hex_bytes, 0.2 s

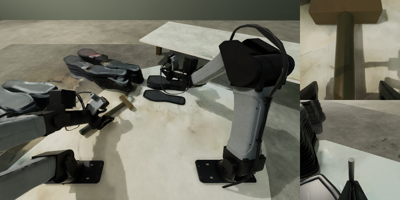R 80 377 541, -72 22 66, 67 0 74, 4. L -211 433 245, 50 70 51, 71 2 -71, 69. Camera 463, 0 79 61, 100 0 0

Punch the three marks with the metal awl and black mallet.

7EB7CF7DB8087FB806FFF8A381D7447ED7F17F049C
